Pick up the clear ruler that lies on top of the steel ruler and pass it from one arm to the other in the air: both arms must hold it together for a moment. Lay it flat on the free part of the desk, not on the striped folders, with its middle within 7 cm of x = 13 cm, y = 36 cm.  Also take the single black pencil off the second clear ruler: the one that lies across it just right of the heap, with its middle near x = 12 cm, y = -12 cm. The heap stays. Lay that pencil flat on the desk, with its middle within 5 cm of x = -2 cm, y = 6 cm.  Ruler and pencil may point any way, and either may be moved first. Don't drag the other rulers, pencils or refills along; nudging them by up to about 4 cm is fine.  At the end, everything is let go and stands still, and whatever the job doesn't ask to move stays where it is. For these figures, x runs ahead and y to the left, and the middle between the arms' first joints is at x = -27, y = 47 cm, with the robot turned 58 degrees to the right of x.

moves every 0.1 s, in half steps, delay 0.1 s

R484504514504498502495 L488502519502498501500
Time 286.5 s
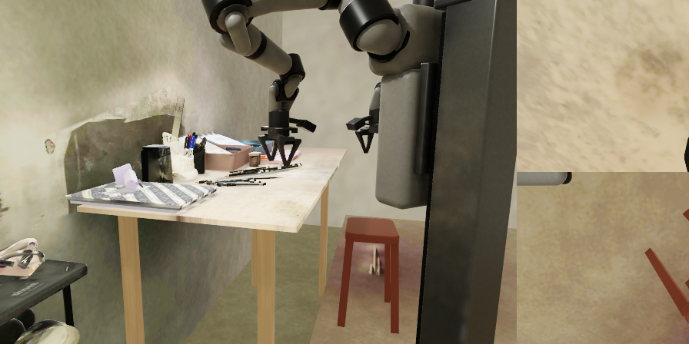C509 R594535552500600502455498589089e666449530 L515536512501600502543502410090e488449440

R470506536509498505495 L477508536502496501500
R445514559512498506484 L459514567503494504490
R428516580518496509487 L457522579502492501490
R416516581519494512481e444536539 L454524589504492502488
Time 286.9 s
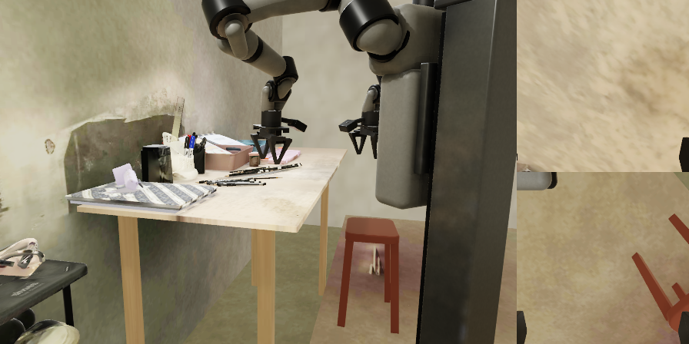C509 R586537558497600506453493588074e662452533 L508536522497600505547506412081e488452444

R416516576519494512488e444536534 L454524589504494502493e504532563
R416512581519494512482 L457524588502494501490e509532565
R412510580520494513489 L454518593504492502494
R416516581519494512481 L454514598505494503489
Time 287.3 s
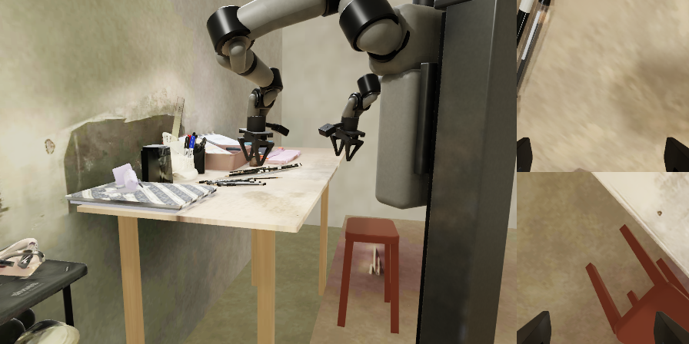C509 R568541576488597520451477584046e649462540 L494539544493599510553512416065e489460458

R418520572517494511488 L455522592504494502493
R418516577519494512482 L460530587504494500490
R416516576519494512489 L461528590504492500493
R416516576517494511482 L462534588502494501492
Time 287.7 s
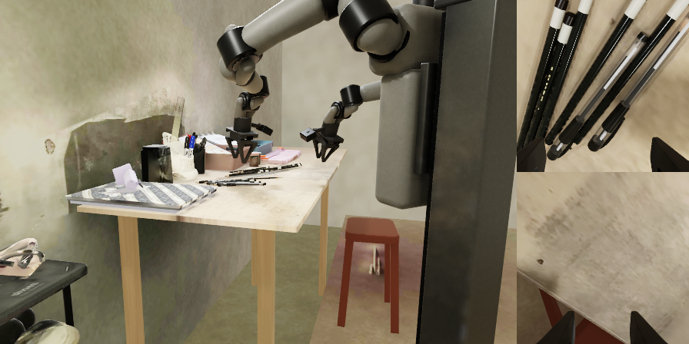C509 R552545591480593531449463578021e637471543 L482542563490598515558518420050e494466472

R417518574517494511489 L464540587500496500500
R420520573515496510485 L482544565
R422526573513496509492 L497544546
R439526557506498505500 L502538530
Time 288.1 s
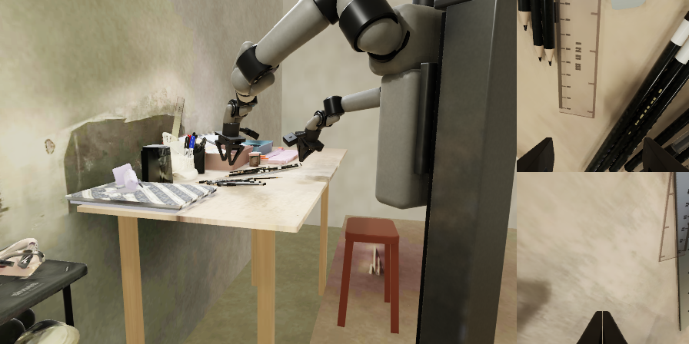C509 R536549606472588539450452572000e622478544 L473547578488598516559520422045e503471487

R457524541 L505532521
R472518528 L509520509
R482514522 L511514501
R493508514 L506510496
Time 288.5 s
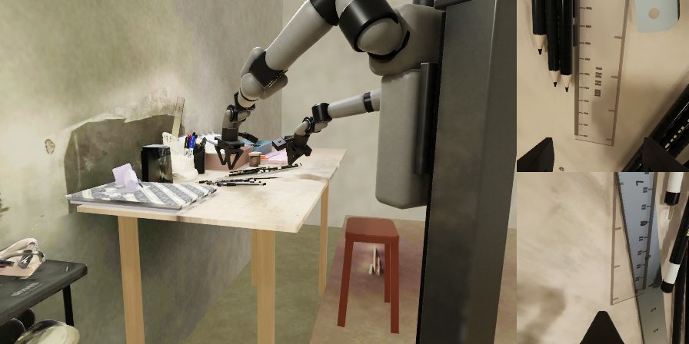C509 R529553612471587539450451572000e611481542 L472550581489598516560519422045e508472493

R500502509 L506510496
R504500506 L505510494
R505498507 L507510495
R504498509 L503506495
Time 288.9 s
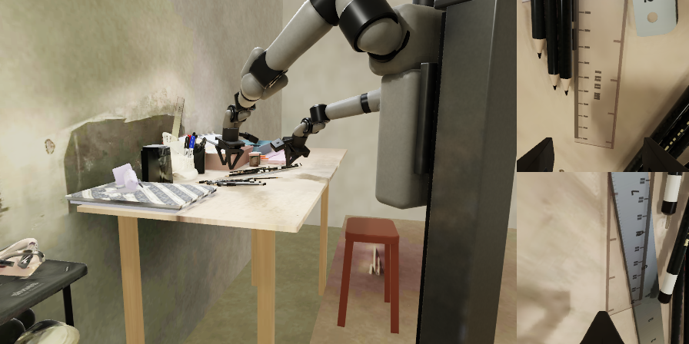C509 R528554613471587539450451572000e609481542 L473551581489598515559519422045e509473493

R505500507 L502506496
R504500505
hold
hold
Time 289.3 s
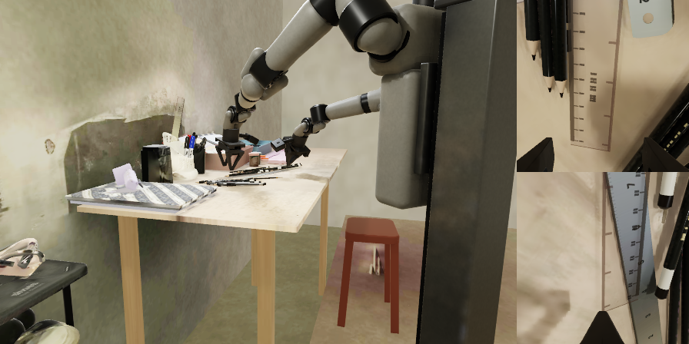C509 R528553613471587540450451571000e609481542 L473551581489598515559518422045e509473493

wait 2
R499504502 L500504500
R499506506 L500508500
R500510509502500501500 L500512500
R499508506 L499508502
R498508504 L498506504
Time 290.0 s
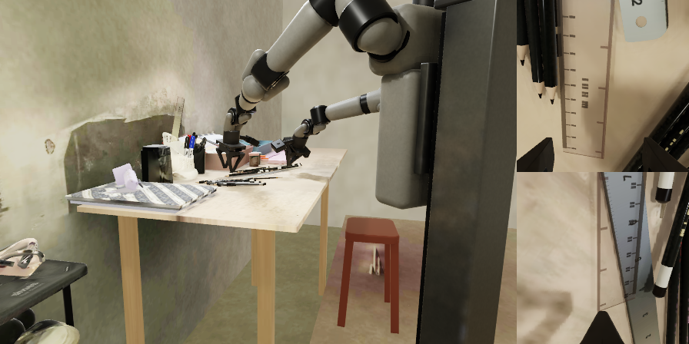C509 R528555615471587541450450571000e607481542 L474553580490599514559517421045e510474494

R499506506 L498508504
R498506508502498501500 L498510504
R497506505 L498508504
R500510504 L497508505504502502500
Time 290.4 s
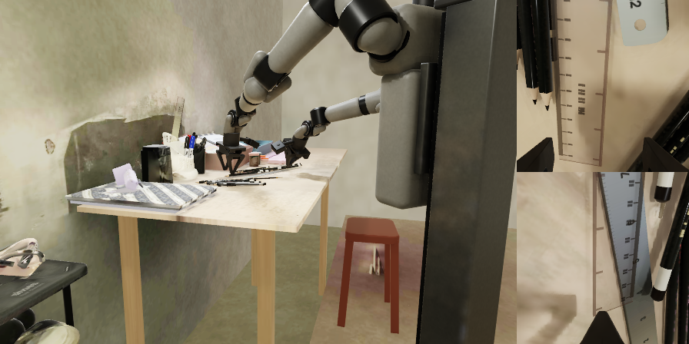C509 R528556617470586541449449570000e606482541 L474555580490599513559517421045e511474495

R499508506 L497508505
R498508508501500503500 L498510504
R495506504 L498508504
R498510504 L497502505
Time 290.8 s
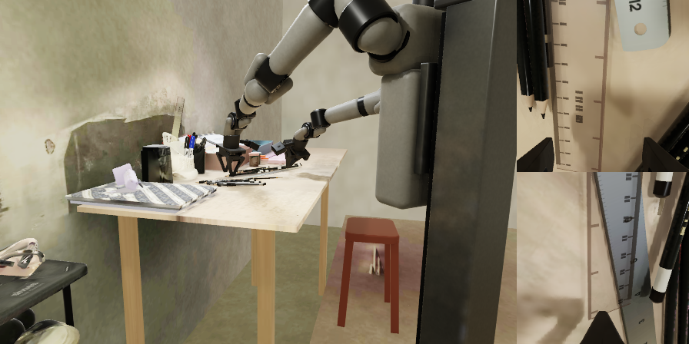C509 R528557618469585542450448569000e604482541 L474557580490598514559517421045e511475495

R498510504500498500500 L497498505
R498508504 L496498503
R498508504 L496498503
R498510504 L495498504
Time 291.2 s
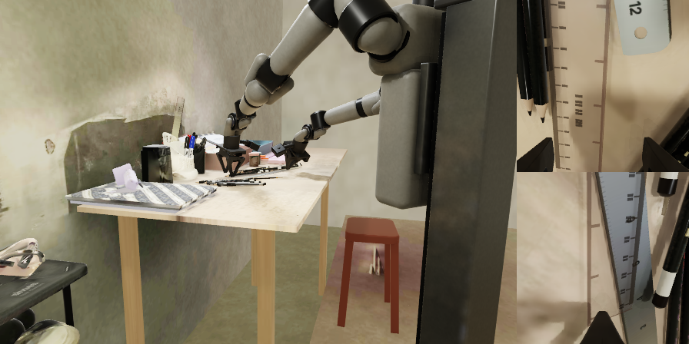C509 R528559620469585542449448569000e602482540 L474557581490598515559518421045e512475495

R497510501
R496510498
R496510498
R498510499
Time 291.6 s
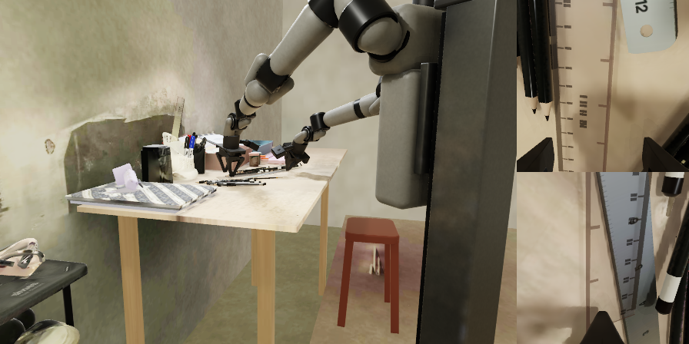C509 R528560620469585542450447569000e599482540 L473557581489598515559518421045e512475495

R496510498
R499512497
R500516496
R501518494
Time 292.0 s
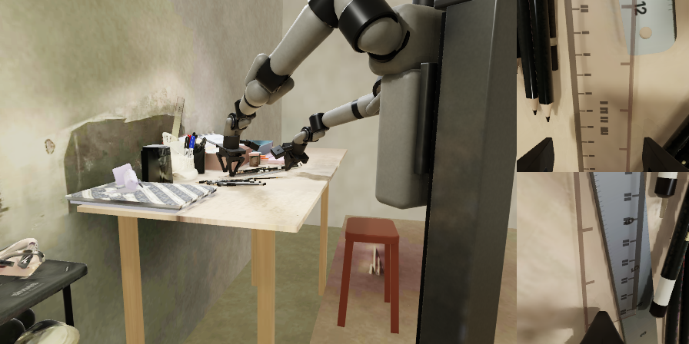C509 R527560621468585543450447568000e598482539 L474557581489598515559518421045e512475495

R500500500500500500500
R500500500
hold
hold
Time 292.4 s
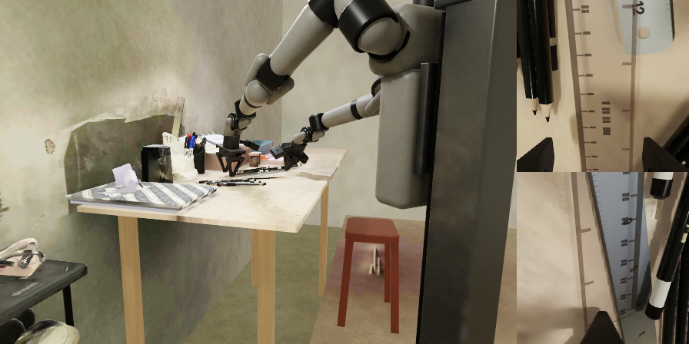C509 R527560622468584543450446568000e597482539 L474557581489598515559518421045e512475496

hold
R501504498
R501504498
R501504498
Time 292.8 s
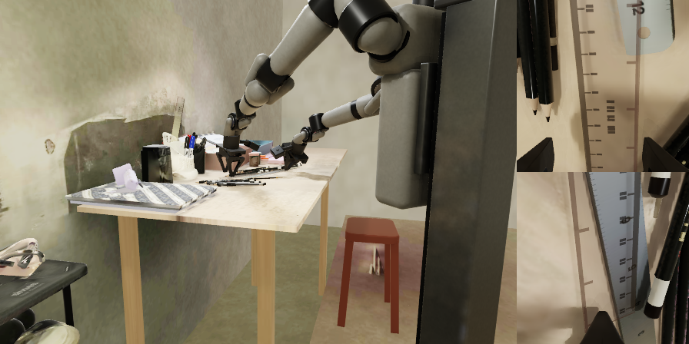C509 R527560622468584543450446568000e597482539 L474557581489598515559518421045e512475496

R501504498
R501504498
R501504498
hold
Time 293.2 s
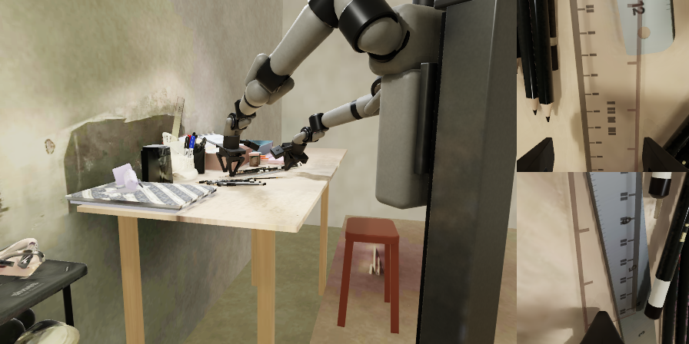C509 R527560622468584543450446568000e597482539 L474557581489598515559518421045e512475496

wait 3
L504504500498498499500
L507506499498496499500
L513508500497494496500
L511508501497496496500
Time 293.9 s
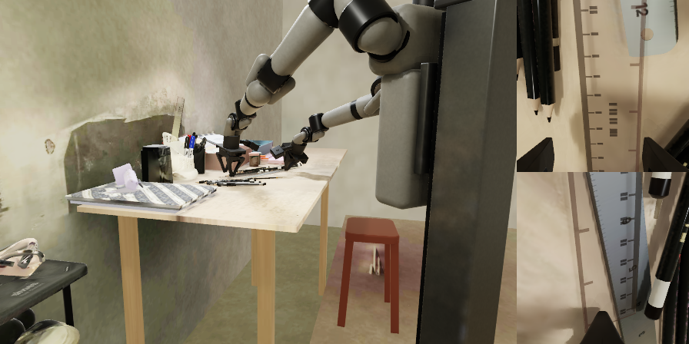C509 R527560622468584543450446568000e597482539 L474557581489598515560518422045e513475496

L512510499496494498500
L513512496495494497500
L513512496496494495500
L511512497497496496500
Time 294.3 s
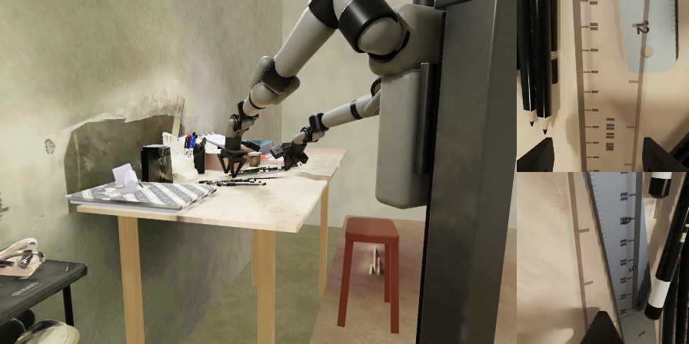C509 R527560622468584543450446568000e597482539 L475558582489599514563517424045e515476498

L509512496
L508514493
L505512494
L503512495
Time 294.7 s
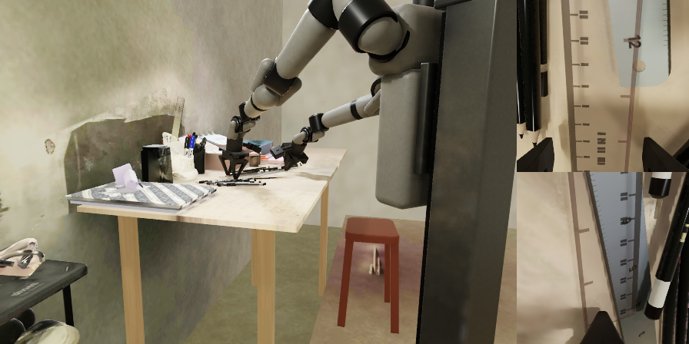C509 R527560622468584543450446568000e597482539 L476560582490599513564516425045e516477499

L503512495
L505512496
L500500500500500500500
hold
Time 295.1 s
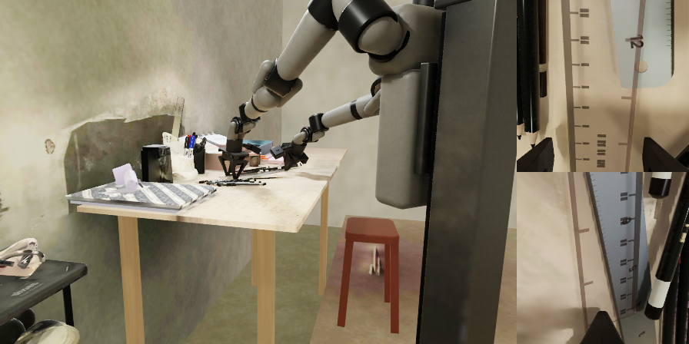C509 R527560622468584543450446568000e597482539 L476560582490599513564517425046e516477499

hold
hold
L502500501500500500494
L500502500500500500494
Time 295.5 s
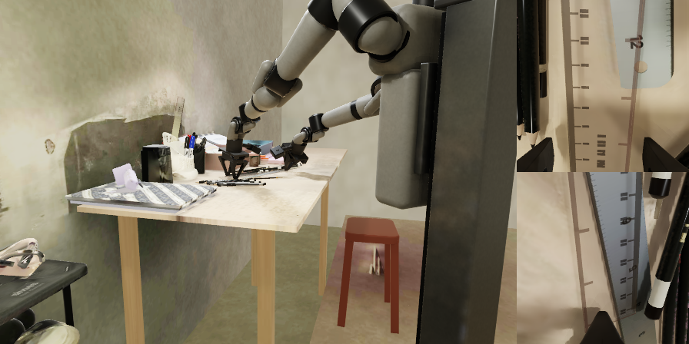C509 R527560622468584543450446568000e597482539 L476560582490599513564517425043e516477499

L501504498500500500488
L499504497500500500488
L500502500500500500488
L499502502500500500488
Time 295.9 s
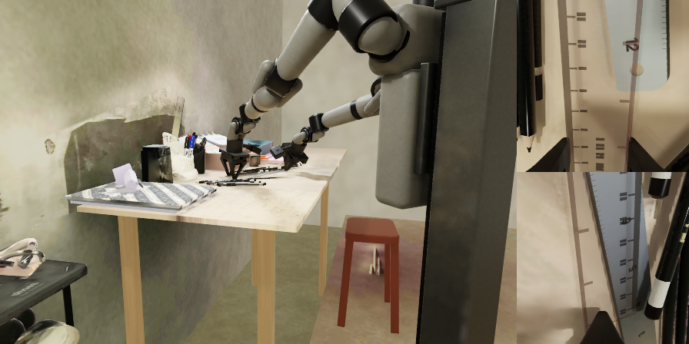C509 R527560622468584544450446568000e597482539 L476561582490599513564516425028e516477499

L498502499500500500488
L502502496498498499494
L503500499499498497494
L500500500500500500494
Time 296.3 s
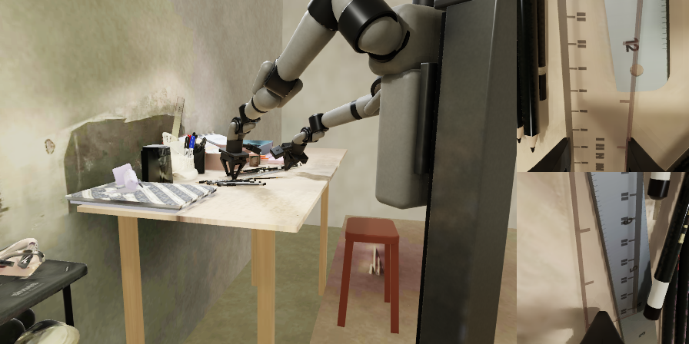C509 R527560622468584544450446567000e596482539 L476561582490599513564517425028e516478499

L499502497500500500504
hold
hold
hold
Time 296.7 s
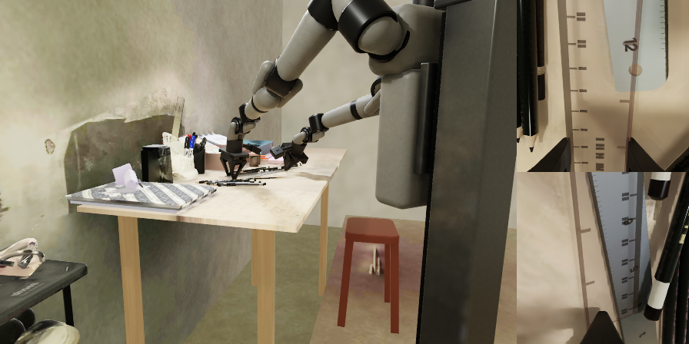C509 R527560622468584544450446567000e597482539 L476561582490599513564517425028e516478499

R500496500
R499490502
R499480502
R499470502
R506462501502500501514 L502490501498500504500
R511456501505502503506 L503478499499498506500
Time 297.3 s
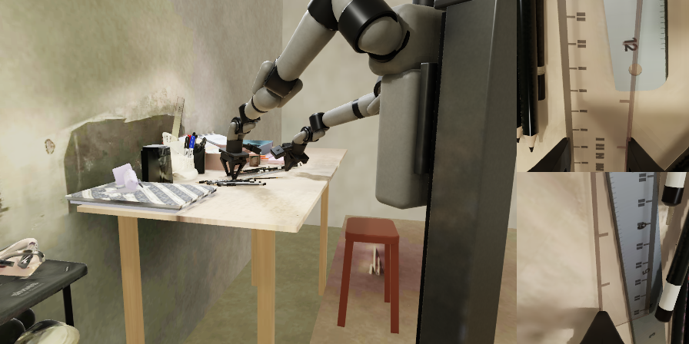C509 R528561618469586540449449569001e601482540 L477561582490599512564516425028e516477499

R515448506502506505506 L500456500500498513500
R516450504497510510500 L492436503500498518500
R513454505490518515505 L483418507503500529500
R510462503484522519505 L486416509508502533500
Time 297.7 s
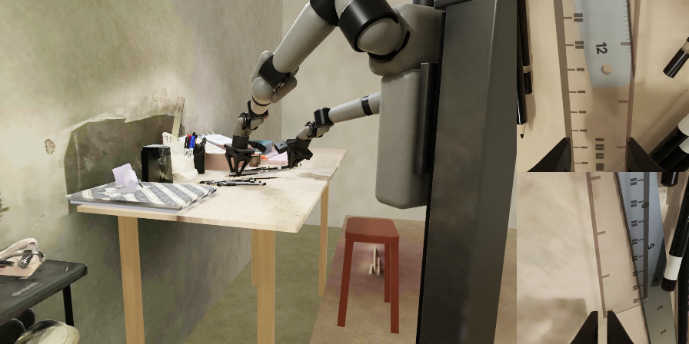C509 R531556617467586539455450574005e609482542 L479555580482598510563520425028e514473497

R506468501480524521505 L494422508509506536500
R506472501480526521500 L493424505508504538500
R505480498480526521505 L490434506507502530500
R504480497480524521500 L493444510507504522500
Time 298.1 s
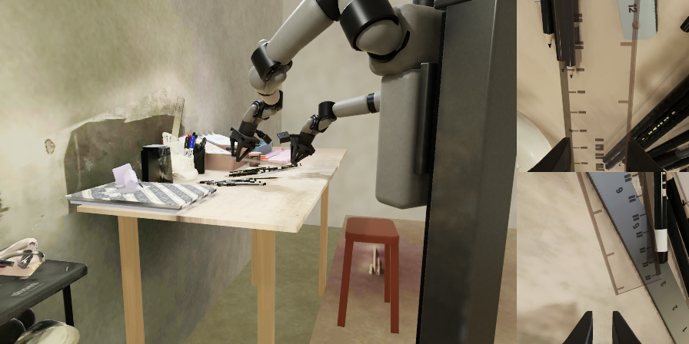C509 R533552615462587531475458587010e614482543 L480542581461591514556535425028e510468493

R504476500480524521505 L492456507506504519500
R506474501480524521500 L491466504503502515500
R504476502485520517500 L493476505504500509500
R501480503489516512500 L494480508
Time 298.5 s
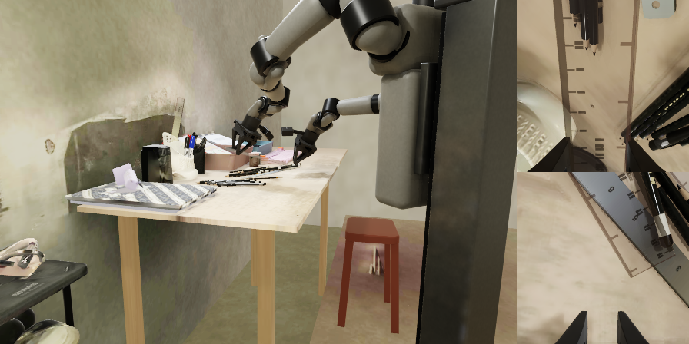C509 R535551614454586523497472596015e618485543 L480537581452587516551542425028e509466492

R496482503495510511500 L495484509
R497480505498508508500 L495486506
R498482508500506504500 L495486506
R497482510 L495486506
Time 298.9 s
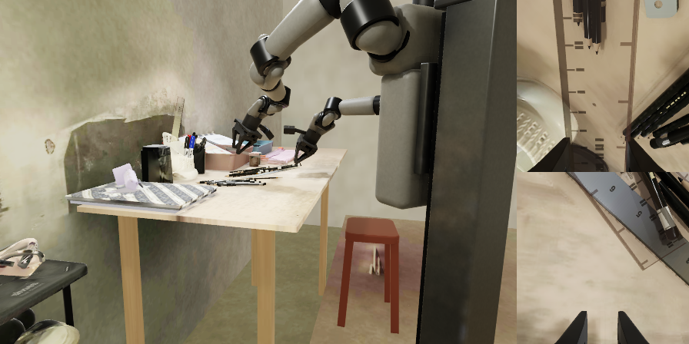C509 R535551613452585521503478597015e619487542 L480536581452586517551543425028e509466492

R495480509 L495488506
R494480508 L496494503
R495480509
R495482509
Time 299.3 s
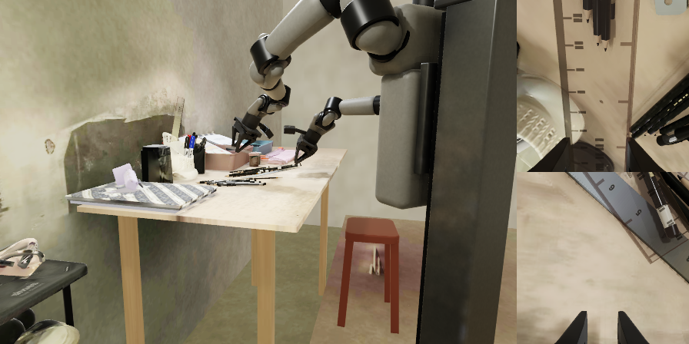C509 R535550613451585521504478597015e619487542 L479535582451586517550544425028e509465492

R497488505
R497490505
R498492504
R499496502
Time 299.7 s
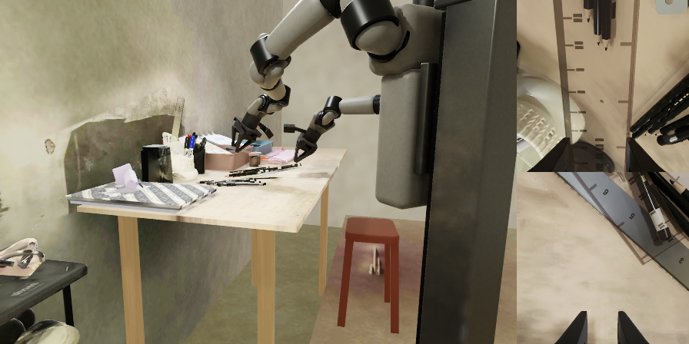C509 R535549613451584522504477597015e619486542 L479535582451585518550544425028e509465492

hold
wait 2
L488496523501508503500
L476494546501514507500
L470494554503512508500
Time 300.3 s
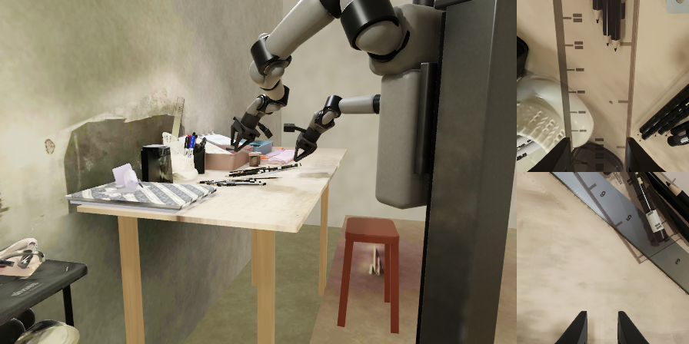C509 R535549614451584522504477597015e619486543 L475533585449584520545546424028e511465495

L485498560502514505500
L491502561502516505500
L492508554500516504500
L502522535499510502500
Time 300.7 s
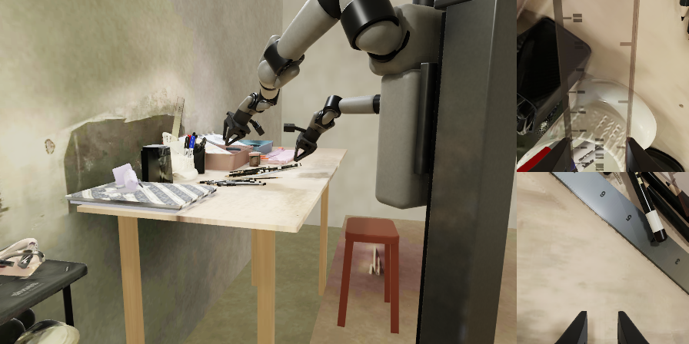C509 R535549614451584522504477597015e619486543 L467530598445579528534551421028e519466501

L516534517498506499500
L523548503496502495500
L520546492496498494500
L513534496498506495500
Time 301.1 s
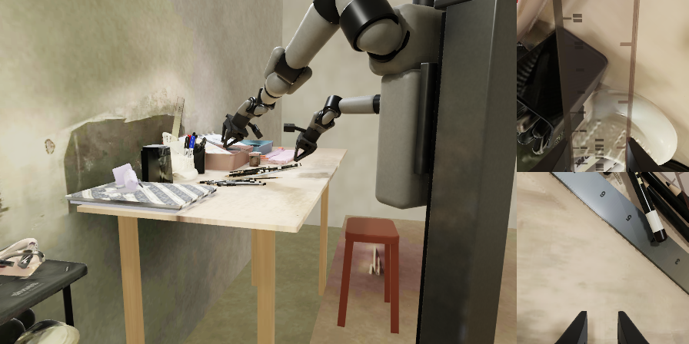C509 R535549614451584522504477597015e619486543 L468535599445579528534551421028e523469504

L504522505497516496500
L489512508498524499500
L478508507500528500500
L480508503498532499500
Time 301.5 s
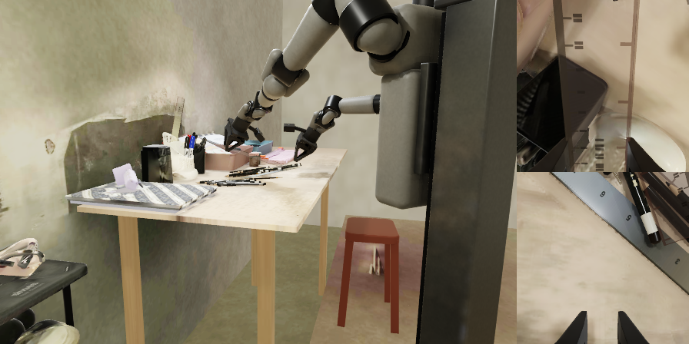C509 R535549614451584522504477597015e619486543 L468537602451579536520551416028e520470502

L485506503498536499500
L489484499498522499500
L493462496
L498466499
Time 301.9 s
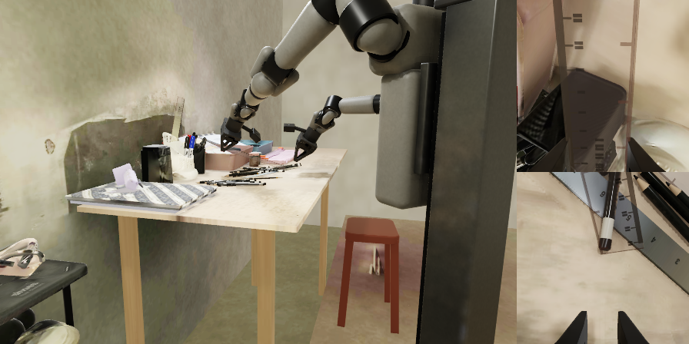C509 R535549614451584522504477597015e619486543 L465535602458580543507550414028e515469499

L499480502
L502504496
L504514493
L505514494
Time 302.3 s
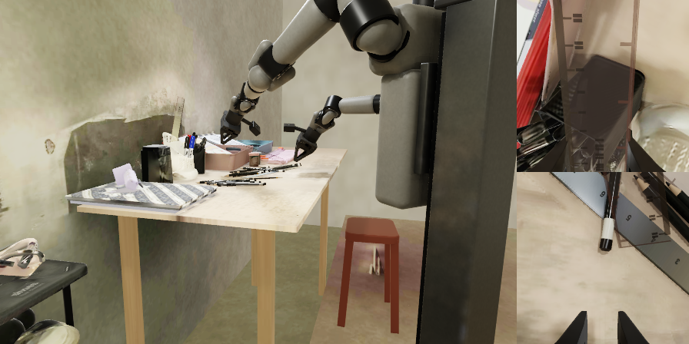C509 R535549614451584522504477597015e619486543 L466530603457579545506552415028e513467498

L503510495
L502508496
hold
hold
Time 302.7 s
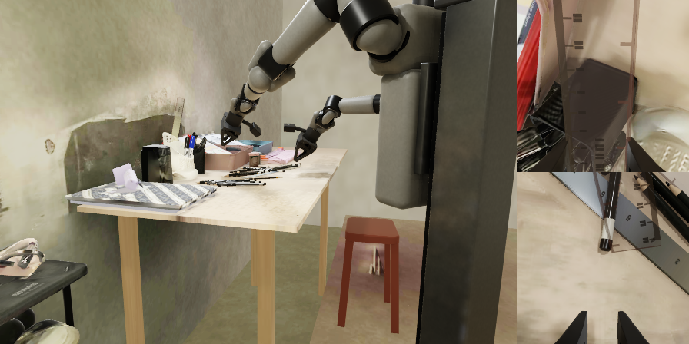C509 R535549614451584522504477597015e619486543 L466531603458579544506551414028e513468497

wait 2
L495502479497494496500
L489504456495488493500
L470500422489482490500
L455494398486474488500
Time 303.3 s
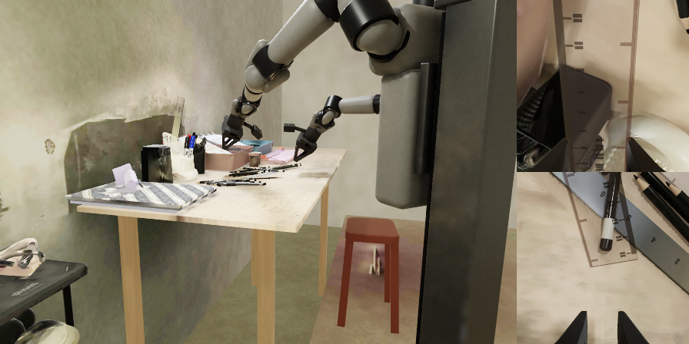C509 R535549614451584522504477597015e619486543 L467535595461584537515545412028e508467492

R492504503502504501500 L449490389485472490500
R485510503505508503500 L459496391486474488500
R470518505507514504506 L472500393487474486500
R465534502507520504506 L477498392487474486500
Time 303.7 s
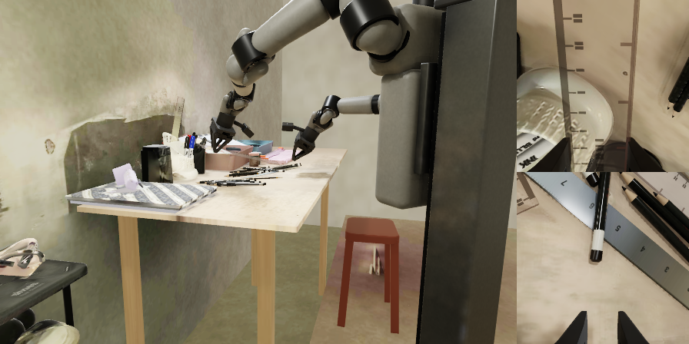C509 R531549615450582528510473596017e616488541 L461536572464591520536533413028e497463478

R463538501509522505505 L489498393491476486500
R460534500508520506500 L496500394497476489500
R469528500505516503500 L506502393499478488500
R474522498505512503500 L512504394501478489500
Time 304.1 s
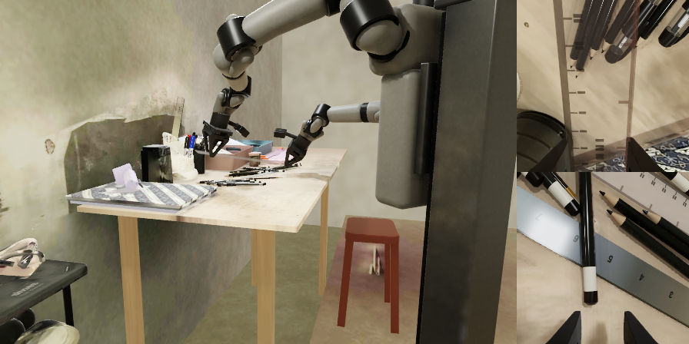C509 R525555616454579540525468591021e607492538 L462536551472596510553524419028e491459464

R479512501505508503500 L515508393501476489500
R487510500504506502500 L520512391499476488500
R494508499 L520512391499478488500
R496506498 L520510391501478489500
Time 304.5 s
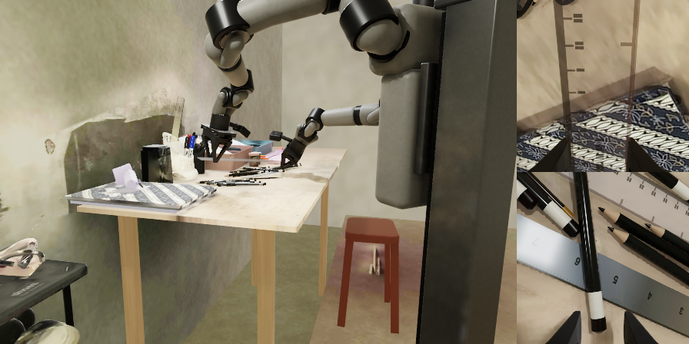C509 R522556617454577545530466589021e603493537 L468538530481598506567518428028e488454449

R500504500 L519510388501476489500
R502504501 L521510389499476488500
R502504501 L520510391499476488500
R500504500 L519508393501476489500
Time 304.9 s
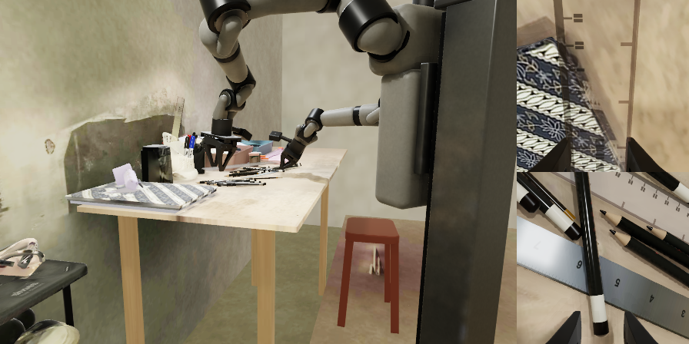C509 R522556617454577545530466589021e602493537 L473541511489599504578511439028e488448437

L519508393501476489500
L521508394501476489500
L518506413499482493500
L511504434500486496500
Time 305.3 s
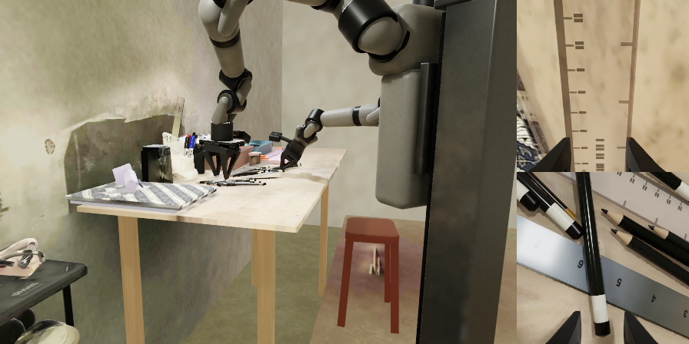C509 R522557617454577545530466589021e602493536 L479543487498600502589502454028e492440424

L507500461502492496500
L507500474502494496500
L503500486
hold
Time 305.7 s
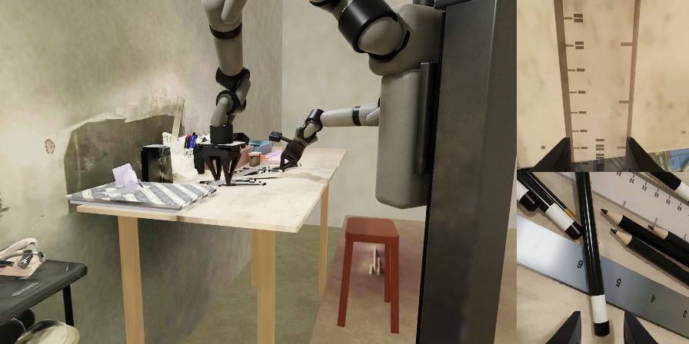C509 R522557617454577545530466589021e602493536 L480544481501600502591500458028e495436420

hold
hold
hold
hold
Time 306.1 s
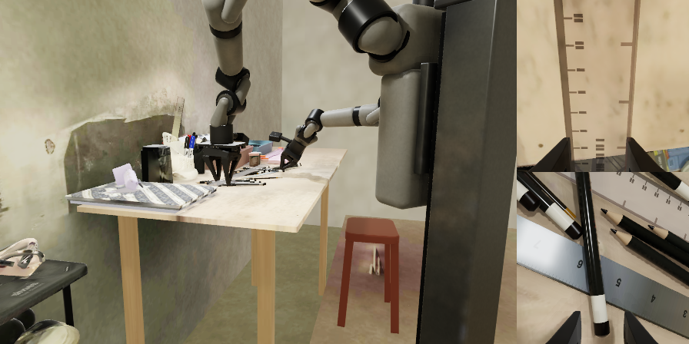C509 R522557617454577545530466589021e602493536 L480544482501600503591500458028e495436420

hold
hold
R497504501496494500500
R495508502493486501500
R494506504492484503500
